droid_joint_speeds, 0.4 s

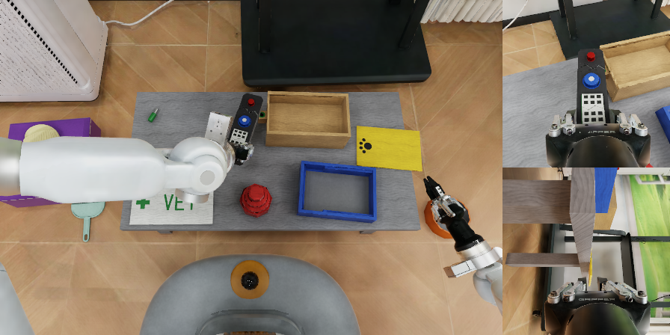R joints -53 28 -43 50 -32 21 72, 444 -482 282, 91 41 0, 0 1 100, 18. L joints -34 -59 92 -111 -133 5 -49, 514 28 392, 53 -18 -83, -31 -95 1, 54. Camera 155 -4 1198, 34 0 -94, -1 -100 0

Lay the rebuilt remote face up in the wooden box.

[0.00, 0.00, 0.00, 0.00, 0.00, 0.00, 0.00, 0.83, -0.09, 0.04, 0.02, 0.18, 0.37, 0.50, 0.60, 0.87]
